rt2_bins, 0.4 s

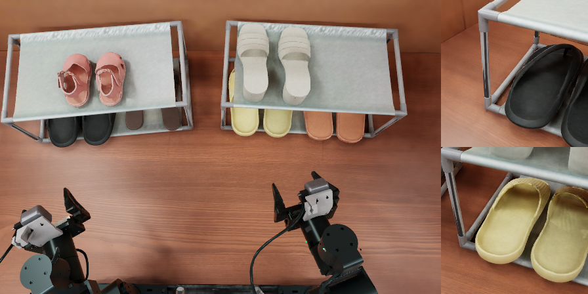R 273 -157 264, 90 27 -34, 29 -96 0, 92. L 225 391 254, 85 49 -21, 50 -86 1, 93. Camera 152 6 969, 28 0 -96, 1 -100 0

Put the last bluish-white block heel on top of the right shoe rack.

0 118 125 127 128 124 132 0 128 128 128 128 128 128 0
